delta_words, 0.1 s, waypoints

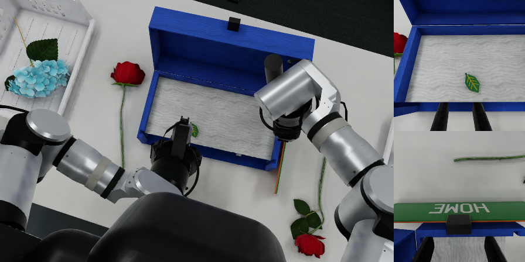R 233 925 206, 25 97 -6, -22 0 -97, 64. L -44 940 154, 15 71 69, 98 1 -22, 31. Camera 1071, 0 98 19, 100 0 0

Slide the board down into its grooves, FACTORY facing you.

R right 0 tipaway 0 open 1 L left 32 up 33 away 18 tipaway 0 close 1
